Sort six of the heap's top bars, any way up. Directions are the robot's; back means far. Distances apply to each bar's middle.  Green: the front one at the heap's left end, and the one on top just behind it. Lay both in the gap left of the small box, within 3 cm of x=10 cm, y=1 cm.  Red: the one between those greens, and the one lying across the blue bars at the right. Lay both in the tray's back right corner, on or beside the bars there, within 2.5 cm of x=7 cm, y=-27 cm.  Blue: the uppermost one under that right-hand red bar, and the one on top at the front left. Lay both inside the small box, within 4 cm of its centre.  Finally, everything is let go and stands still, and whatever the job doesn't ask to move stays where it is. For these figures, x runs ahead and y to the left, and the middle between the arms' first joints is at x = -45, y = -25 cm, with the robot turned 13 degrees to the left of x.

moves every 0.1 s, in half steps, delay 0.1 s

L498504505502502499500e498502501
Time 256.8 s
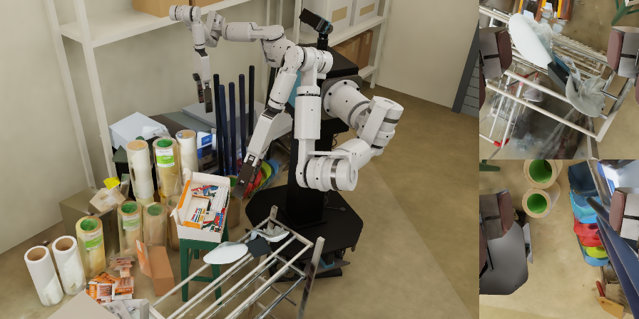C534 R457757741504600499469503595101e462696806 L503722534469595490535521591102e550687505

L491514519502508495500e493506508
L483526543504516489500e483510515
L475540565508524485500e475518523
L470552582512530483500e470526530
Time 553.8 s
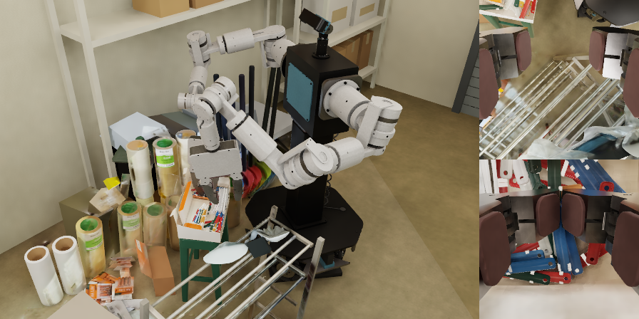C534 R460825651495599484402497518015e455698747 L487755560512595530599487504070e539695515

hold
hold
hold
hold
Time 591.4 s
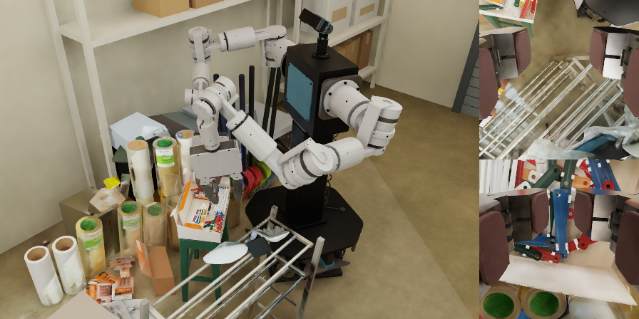C534 R462819654490599491401490492035e455692742 L487755560512595530599487504069e539695515

hold
R500500500500500500508
hold
hold
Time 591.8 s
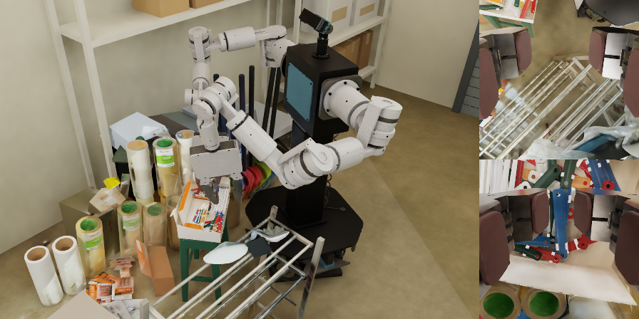C534 R462819654490599491401490492030e455692742 L487755560512595530599487504071e539695515

R499500498500500500508
hold
hold
R502500499500500500507
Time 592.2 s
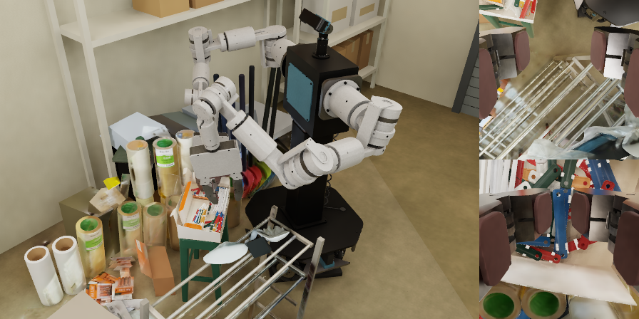C534 R462819654490599491401490492032e455692742 L487755560512595530599487504072e539695515

hold
hold
hold
hold
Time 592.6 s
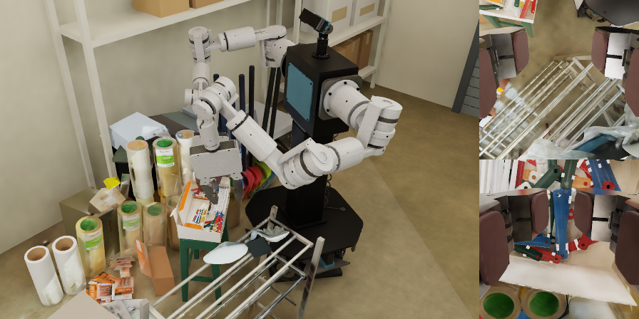C534 R462819654490599491401490492031e455692742 L487755560512595530599487504073e539695515

R500500500500500500506
hold
hold
R500500500500500500508
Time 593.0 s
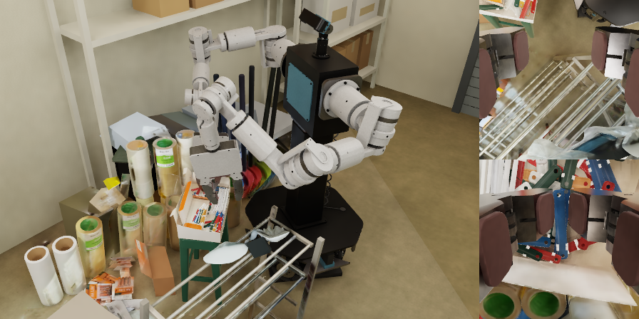C534 R462819654490599491401490492030e455692742 L487755560512595530599487504071e539695515

hold
hold
R500500500500500500508
hold
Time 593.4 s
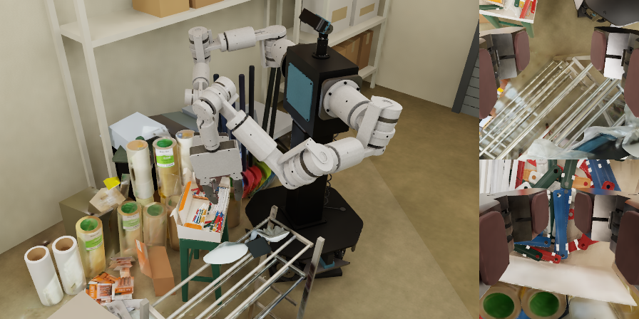C534 R462819654490599491401490492033e455692742 L487755560512595530599487504070e539695515

hold
R500500500500500500506
hold
R500500500500500500505
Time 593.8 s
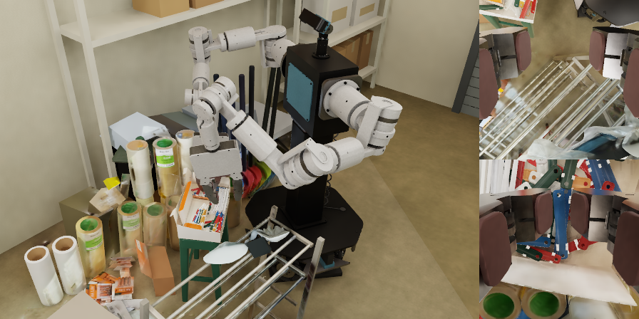C534 R462819654490599491401490492031e455692742 L487755560512595530599487504070e539695515

hold
hold
R500500500500500500505
hold
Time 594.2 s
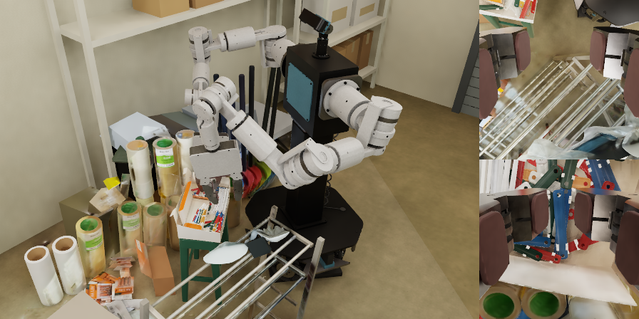C534 R462819654490599491401490492035e455692742 L487755560512595530599487504071e539695515

hold
R500500500500500500508
hold
hold
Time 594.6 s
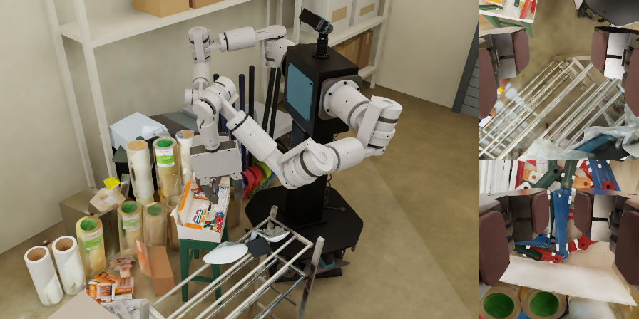C534 R462819654490599491401490492030e455692742 L487755560512595530599487504072e539695515

R500500500500500500508
hold
hold
R500500500500500500509
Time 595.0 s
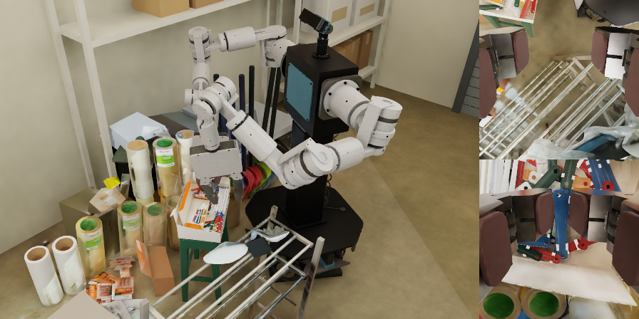C534 R462819654490599491401490492030e455692742 L487755560512595530599487504073e539695515

hold
hold
R500500500500500500506
hold
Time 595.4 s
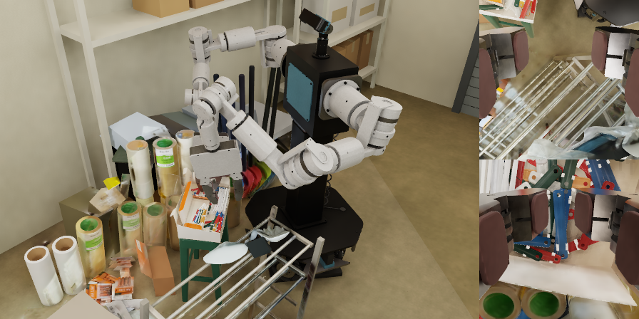C534 R462819654490599491401489492032e455692742 L487755560512595530599487504072e539695515

R500500500500500500505
hold
hold
R500500500500500500507
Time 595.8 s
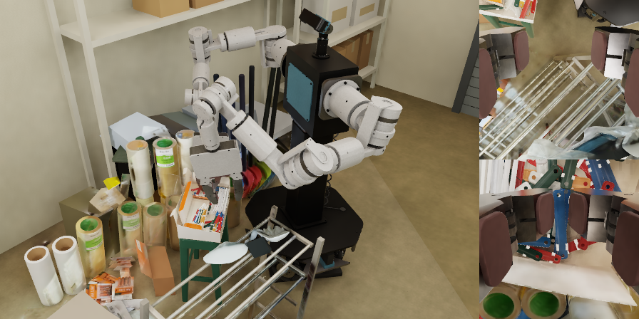C534 R462819654490599491401489492030e455692742 L487755560512595530599487504070e539695515

hold
hold
R500500500500500500508
hold
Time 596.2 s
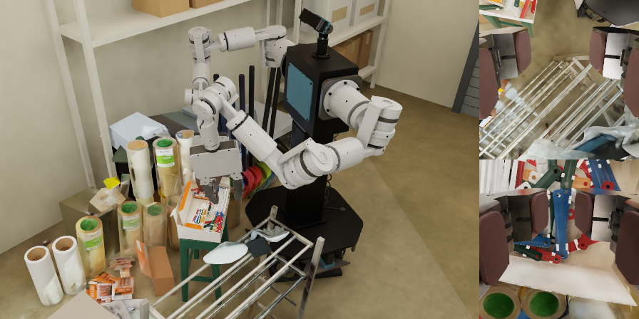C534 R462819654490599491401489492034e455692742 L487755560512595530599487504070e539695515

hold
R500500500500500500508
hold
hold
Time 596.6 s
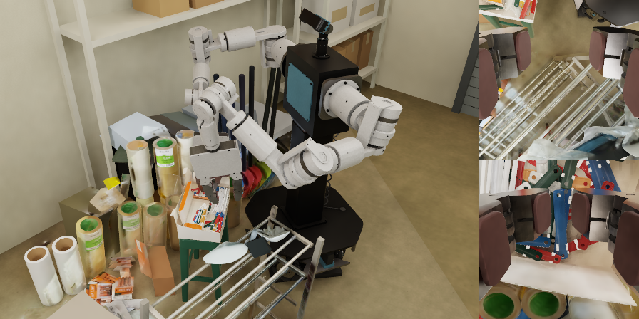C534 R462819654490599491401489492031e455692742 L487755560512595530599487504071e539695515

R500500500500500500506
hold
hold
hold
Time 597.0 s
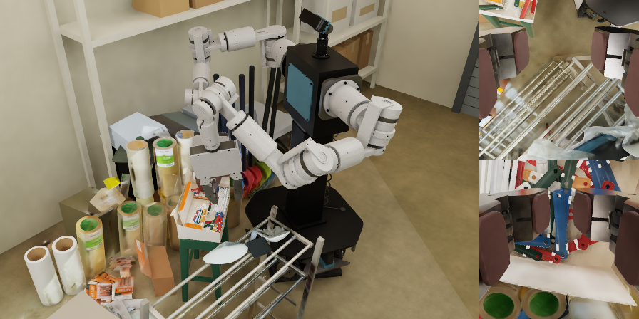C534 R462819654490599491401489492034e455692742 L487755560512595530599487504073e539695515

hold
R500500500500500500506
hold
hold
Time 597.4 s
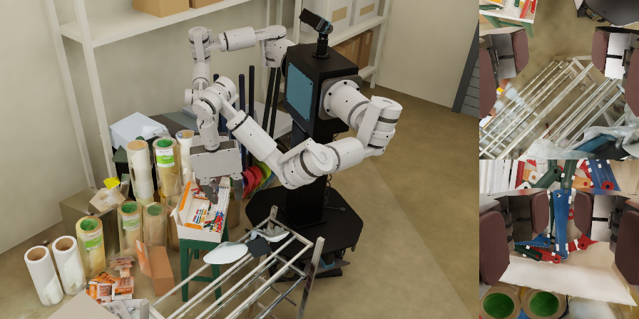C534 R462819654490599491401489492030e455692742 L487755560512595530599487504072e539695515

R500500500500500500508
R500502500499496494500
R500506500499494489500
R498508501501496488507
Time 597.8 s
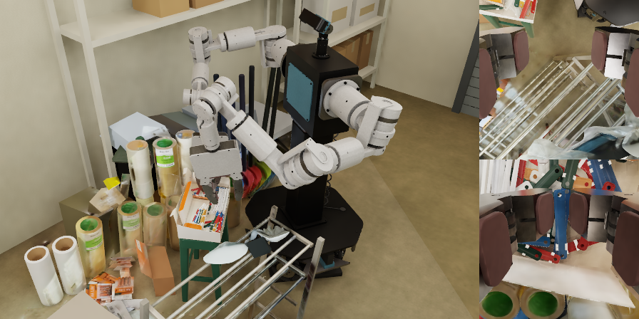C534 R462819654493599491401492489030e455693743 L487755560512595530599487504071e539695515

R500506500499496489500
R497506499499496489500
R498506501500496491505
R500504500499498494500
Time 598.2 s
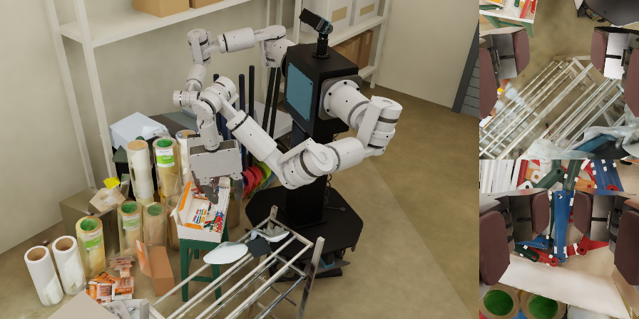C534 R462821653501600490401499485031e455696744 L487755560512595530599487504070e539695515

R500504500
R498506501
R500506500
R500504500500498500506
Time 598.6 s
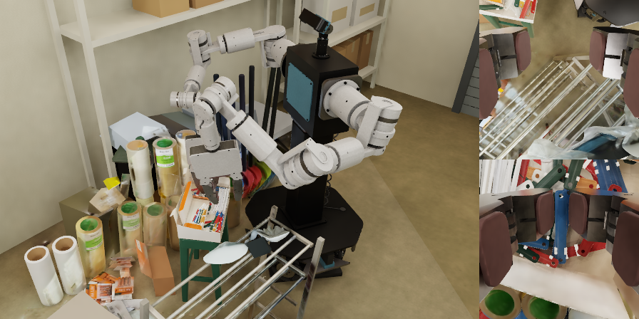C534 R462821654503599490401502485029e455697745 L487755560512595530599487504070e539695515

R500504500
R500506500
R500506500500500500507
R500504500
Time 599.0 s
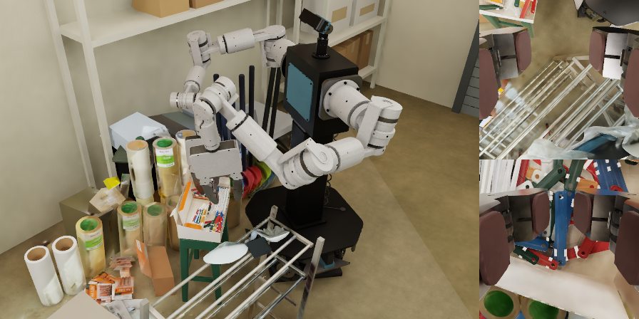C534 R462822653503599490401502484034e455697745 L487755560512595530599487504071e539695515

hold
R500500500500500500508
hold
hold
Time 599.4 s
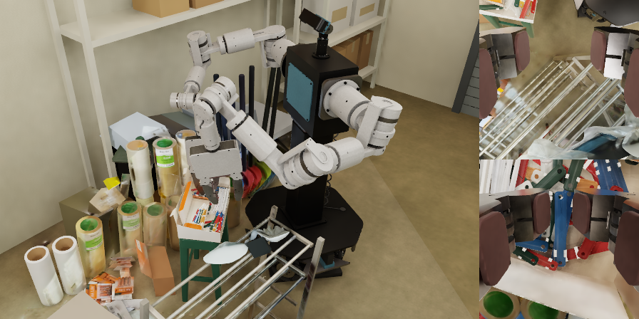C534 R462822653503599490401502484028e455698745 L487755560512595530599487504072e539695515

R500500500500500500508
hold
hold
R500500500500500500507
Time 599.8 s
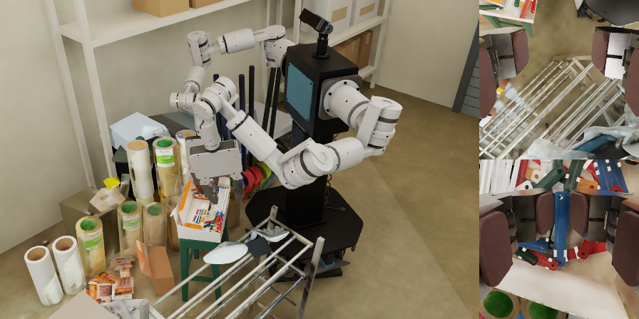C534 R462822653503599490401502484029e455698745 L487755560512595530599487504073e539695515

hold
hold
R500500500500500500506
hold
